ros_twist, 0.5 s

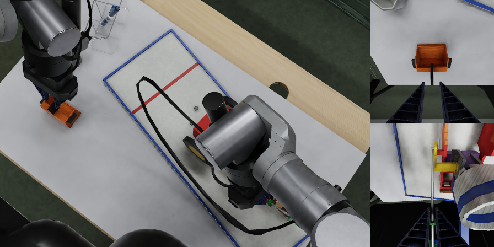R 329 -67 130, -7 -33 -94, 99 -10 -4, 12. L 236 421 106, -26 -1 -97, 4 -100 0, 29. Camera 146 -2 1197, 19 14 -97, 59 -81 0

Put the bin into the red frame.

right_twist: {linear: {x: 0.000, y: 0.000, z: 0.000}, angular: {x: 0.00, y: 0.00, z: 0.00}}
right_gripper: {position: 0.012}
left_twist: {linear: {x: -0.008, y: -0.001, z: -0.027}, angular: {x: 0.00, y: 0.00, z: 0.00}}
left_gripper: {position: 0.030}
